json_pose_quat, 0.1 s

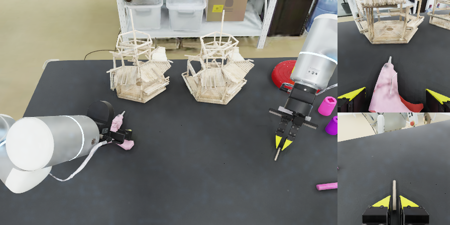R 568 -272 15, -61 35 -71, 50 87 0, 11. L 628 219 16, 66 -25 -71, -35 -94 0, 84. Camera 94 41 690, 67 2 -74, 0 -100 -2
{"right": {"position": [0.568, -0.272, 0.015], "rotation": [0.368, -0.236, -0.894, -0.100], "gripper": 0.011}, "left": {"position": [0.628, 0.219, 0.016], "rotation": [0.068, 0.911, -0.162, 0.373], "gripper": 0.084}}

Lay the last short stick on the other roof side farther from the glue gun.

{"right": {"gripper": 0.002}, "left": {"gripper": 0.085}}
